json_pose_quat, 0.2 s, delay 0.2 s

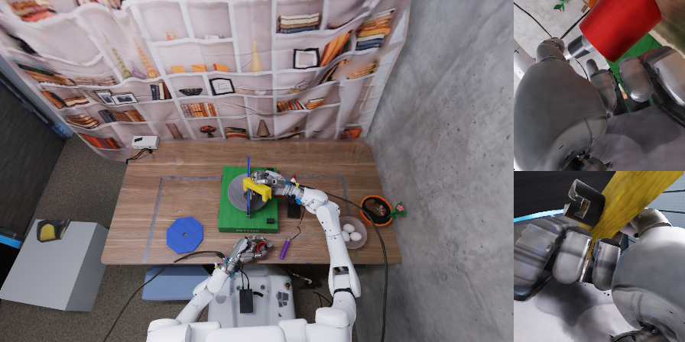R 512 -24 436, -44 69 57, -56 -71 43, 14, tips -46 -151 229, -44 -172 228, -19 -137 132, 1 -142 128, 18 -151 119. L 345 -69 84, -2 -98 -18, 100 -2 -1, 39, tips -81 140 222, -81 189 222, -42 139 132, -21 145 131, -2 149 119. Camera 58 -13 1304, 49 -2 -87, -1 -100 1
{"right": {"position": [0.512, -0.024, 0.436], "rotation": [0.198, -0.329, 0.327, 0.864], "gripper": 0.014, "thumb": [-0.046, -0.151, 0.229], "index": [-0.044, -0.172, 0.228], "middle": [-0.019, -0.137, 0.132], "ring": [0.001, -0.142, 0.128], "little": [0.018, -0.151, 0.119]}, "left": {"position": [0.345, -0.069, 0.084], "rotation": [0.446, 0.544, 0.541, -0.461], "gripper": 0.039, "thumb": [-0.081, 0.140, 0.222], "index": [-0.081, 0.189, 0.222], "middle": [-0.042, 0.139, 0.132], "ring": [-0.021, 0.145, 0.131], "little": [-0.002, 0.149, 0.119]}}

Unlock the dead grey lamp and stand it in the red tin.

{"right": {"position": [0.520, 0.009, 0.435], "rotation": [0.131, -0.367, 0.361, 0.847], "gripper": 0.000, "index": [-0.044, -0.171, 0.228], "middle": [-0.019, -0.138, 0.131]}, "left": {"position": [0.346, -0.068, 0.083], "rotation": [0.445, 0.543, 0.542, -0.461], "gripper": 0.042}}
